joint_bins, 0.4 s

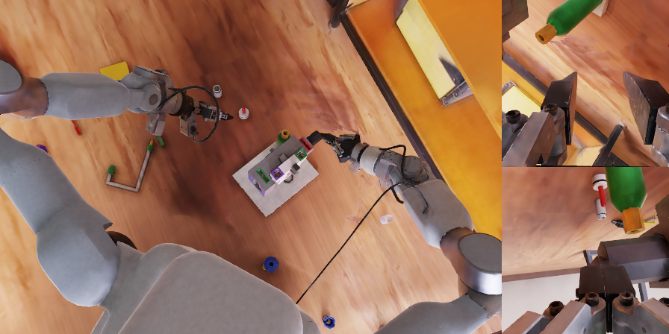R joints 10 59 -97 61 -100 -21 35, 535 -12 222, 15 86 -49, -97 23 10, 0. L joints -43 -23 122 -99 59 -11 -12, 446 251 269, 37 -55 -75, 15 83 -53, 33. Camera 122 3 1427, 19 10 -98, 46 -89 0

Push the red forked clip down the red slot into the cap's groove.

128 128 128 128 128 128 128 0 133 154 128 124 146 133 131 82
